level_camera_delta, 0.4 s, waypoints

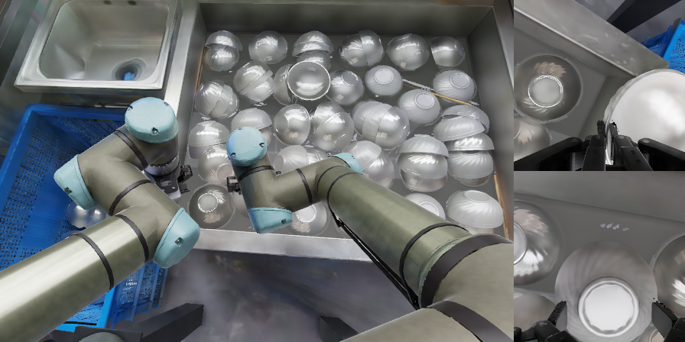R -43 786 216, 0 100 0, -99 0 -10, 87. L -265 678 192, -26 96 -10, -90 -28 -34, 6. Camera 901, -5 94 33, 100 5 0

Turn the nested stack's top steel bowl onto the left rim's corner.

R500499500499501500457 L499502500500500501528
